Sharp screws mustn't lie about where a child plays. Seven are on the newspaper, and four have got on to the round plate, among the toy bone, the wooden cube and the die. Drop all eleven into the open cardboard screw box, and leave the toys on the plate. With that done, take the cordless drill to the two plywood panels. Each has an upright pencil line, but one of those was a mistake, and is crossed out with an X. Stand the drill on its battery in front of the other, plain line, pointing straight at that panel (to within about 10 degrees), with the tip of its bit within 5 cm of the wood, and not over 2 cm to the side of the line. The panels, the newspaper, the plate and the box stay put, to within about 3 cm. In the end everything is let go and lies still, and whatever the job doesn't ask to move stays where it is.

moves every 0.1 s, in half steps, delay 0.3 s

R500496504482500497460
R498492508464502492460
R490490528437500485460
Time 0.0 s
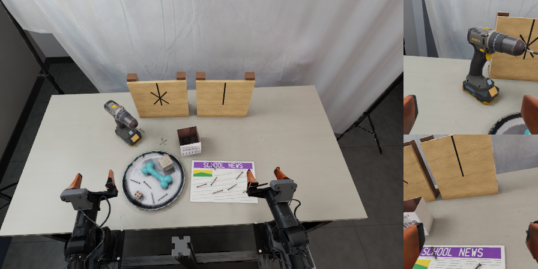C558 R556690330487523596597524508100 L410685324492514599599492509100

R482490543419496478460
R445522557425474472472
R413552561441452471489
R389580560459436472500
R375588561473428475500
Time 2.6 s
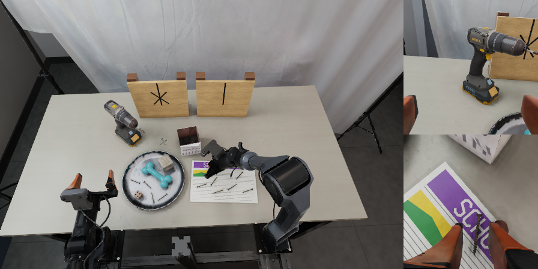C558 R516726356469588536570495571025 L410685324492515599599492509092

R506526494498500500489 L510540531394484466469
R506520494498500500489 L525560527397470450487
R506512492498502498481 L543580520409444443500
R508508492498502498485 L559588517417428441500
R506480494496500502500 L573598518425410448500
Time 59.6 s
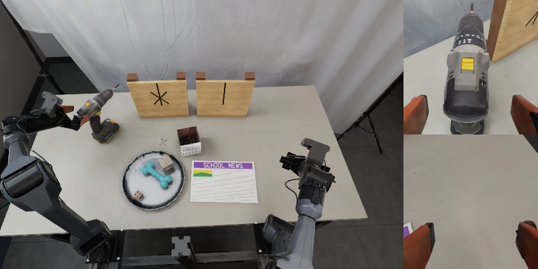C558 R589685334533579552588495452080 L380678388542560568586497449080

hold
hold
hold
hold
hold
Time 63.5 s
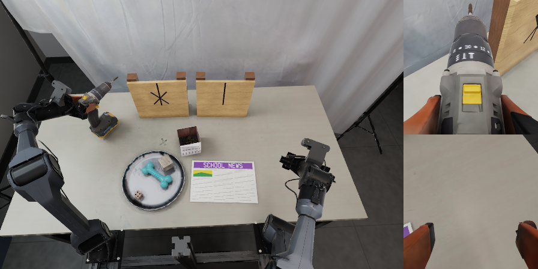C558 R589685334533579552588495452080 L386676399547557567583498444052

L502492500498492498490
L508476498496486494490
L526446495493476486490
L546420492493470482490
L579402490491468477490
L601394487491470475490
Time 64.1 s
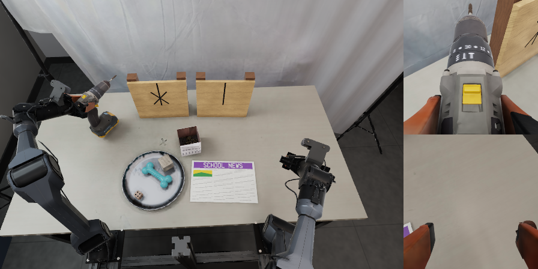C558 R589685334533579552588495452080 L386673398544557569586495450052

L617402488489474475490
L621412489489478479490
L621426491489480483490
L616430494493480490490
L616436496494480492490
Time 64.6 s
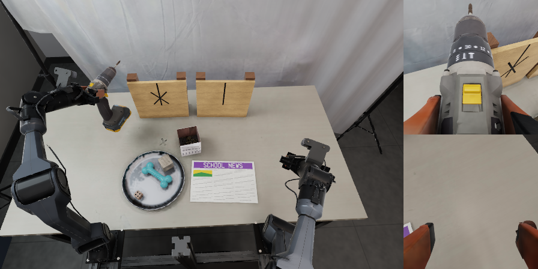C558 R589685334533579552588495452080 L405655395541557571591480464052

L616436498498480494490
L620438500502478494490
L624440501504478494490
L626440499508478494490
L628442501512478493490
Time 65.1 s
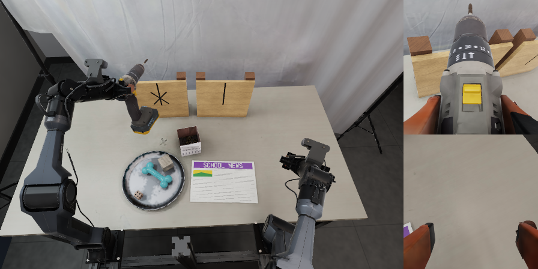C558 R589685334533579552588495452080 L435646390542564565591470471052

L630446505519476491490
L630448509523476491490
L632450507528476492490
L632446505535476490490
L634450503541478490490
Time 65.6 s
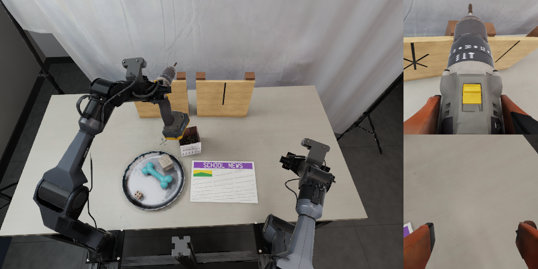C558 R589685334533579552588495452080 L466641382538568562592466480052

L634452503545480490490
L630468509550482499490
L625484513552482505490
L605508528555486517490
L588524537555488525490
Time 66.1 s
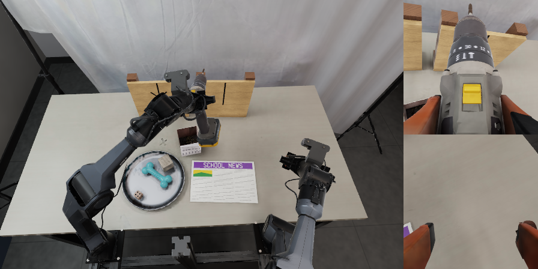C558 R589685334533579552588495452080 L496644374530566569594467490052

L560528547553492529490
L539522556550494533490
L519516555544496530490
L511512551539498528490
L506506540531500520490
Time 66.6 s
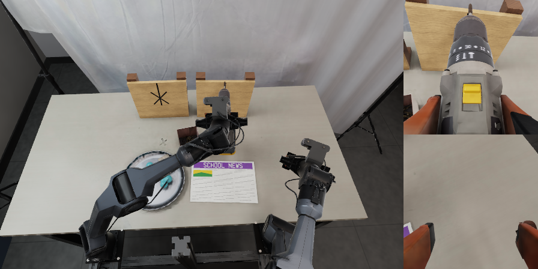C558 R589685334533579552588495452080 L518663372516561577598483494052

L504502532525502515490
L502476530527504511490
L502454530532506508490
L500438530534506508490
L500430532536506506490
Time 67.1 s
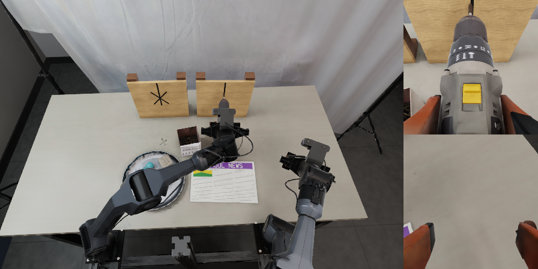C558 R589685334533579552588495452080 L520680374505564577600495497052

L502426532538508506490
L502426532538508506490
L500430532536506508490
L496434528532504508490
L493444524526502509490
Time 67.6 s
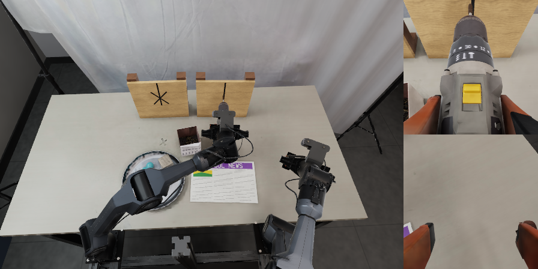C558 R589685334533579552588495452080 L520682375506563577600495497052

L491456520522502509490
L491466518518500507490
L491476514514500507490
L493486510510500507490
L496496506506500504490
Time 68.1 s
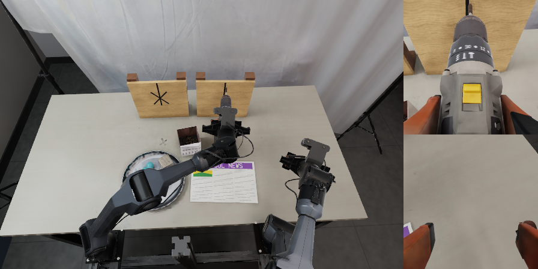C558 R589685334533579552588495452080 L521677377507557582600496494052

hold
hold
hold
hold
hold
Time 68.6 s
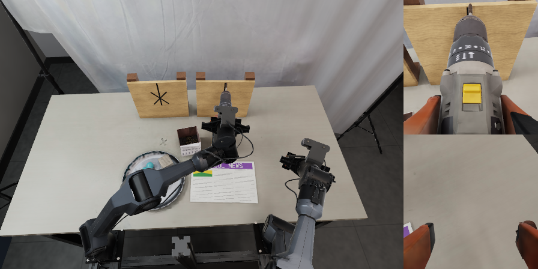C558 R589685334533579552588495452080 L520675378506552585600499493052

hold
L500508498496500500490
L502518496492498498490
L504528494486498497490
L504538494482498497490
L504546494486498497490
L500552496490498501490
L498554500494498502490
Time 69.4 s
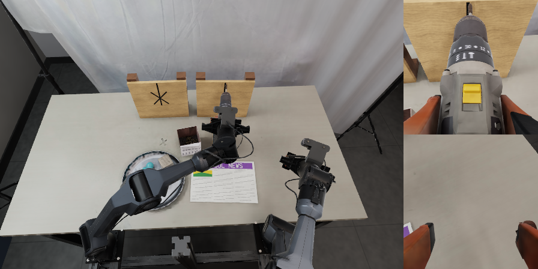C558 R589685334533579552588495452080 L521676377507555583600497494052

L500552500
L500554500494498502490
L500554498492498504490
L498554498490496505490
L496554496490496507490
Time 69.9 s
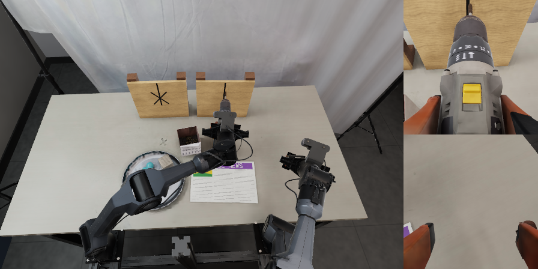C558 R589685334533579552588495452080 L521684376507559581600496494052

L494552496490496507490
L494550496490496507490
L494550496490496507490
L494550496490496507490
L494550496490496507490
L494550496490496507490
L494548496490496507490
L494546496492496506490
L496544496492496506490
L496542496492498506490
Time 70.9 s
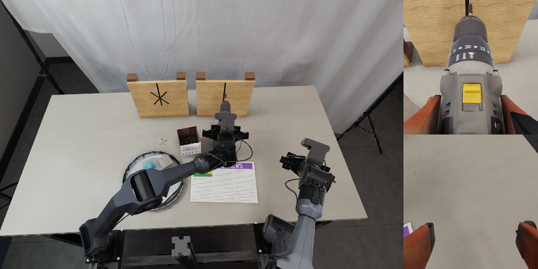C558 R589685334533579552588495452080 L521685376507559580600496494052

L496538496492498506490
L496538496494498506490
L496534496494498506490
L496534496494498506490
L496532496494498506490
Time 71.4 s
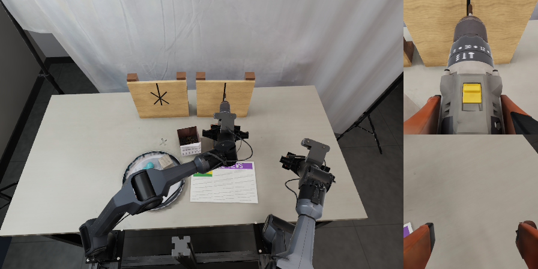C558 R589685334533579552588495452080 L521685376506559580600496495052

L496530496494498504490
L498514498498500502528
L500498500500500500528
L500496500500500500520
L498482500
L499468488502500496521
L497460476502500494521
L492444454502502494510
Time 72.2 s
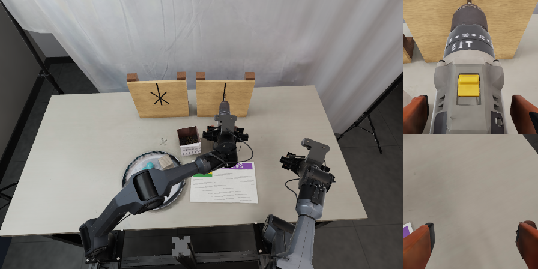C558 R589685334533579552588495452080 L521689376505560580600498495079

L494428430504502494500
L494418420504502492500
L492416417504502492500
L489428435504502494500
L489440451504500496500
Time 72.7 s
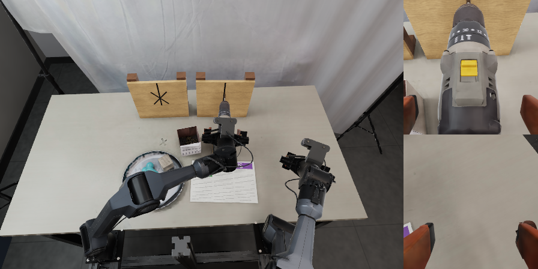C558 R589685334533579552588495452080 L521684369506561579600498494099

L489456473
L489466487
L490470495
L490470497
L492470498504500496500
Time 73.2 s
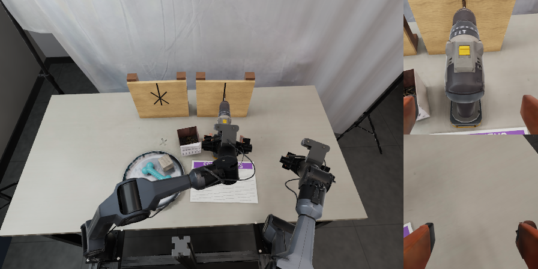C558 R589685334533579552588495452080 L521677359508560580600496493099

L492470498504500496500
L494476498
L496486498
L498496498
hold
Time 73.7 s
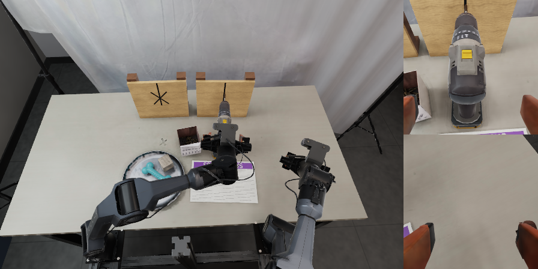C558 R589685334533579552588495452080 L520674358509559580600495493099

hold
hold
hold
hold
hold
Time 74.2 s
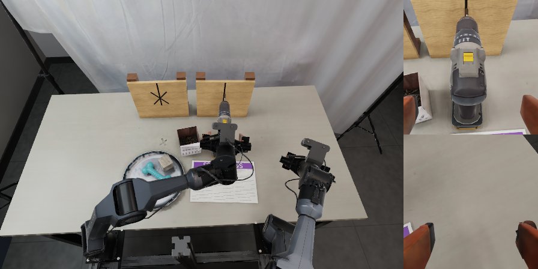C558 R589685334533579552588495452080 L519673358509559581600495493099

hold
hold
hold
hold
hold
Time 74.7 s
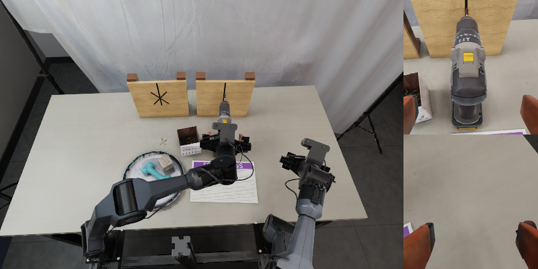C558 R589685334533579552588495452080 L519673358509559581600495493099

hold
hold
hold
hold
hold
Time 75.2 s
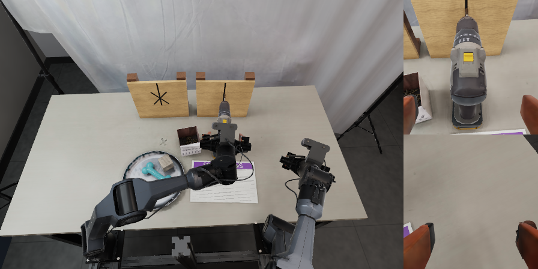C558 R589685334533579552588495452080 L519673358509559581600495493099

done
